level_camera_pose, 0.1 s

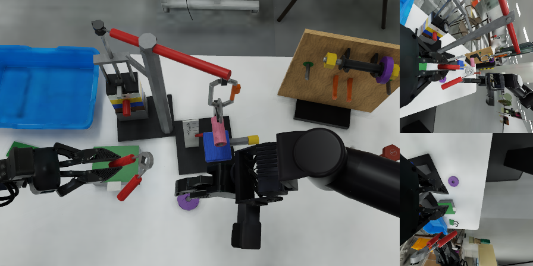R -30 848 166, -63 78 2, -78 -63 2, 36. L -178 782 210, 86 46 22, 18 14 -97, 17. Camera 1012, 0 94 33, 100 0 0
R492712292437578502422437502036 L456695302586546522518514403017

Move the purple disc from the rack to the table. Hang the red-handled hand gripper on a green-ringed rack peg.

R494702292425566498438430535036 L467686303595526517507536407003
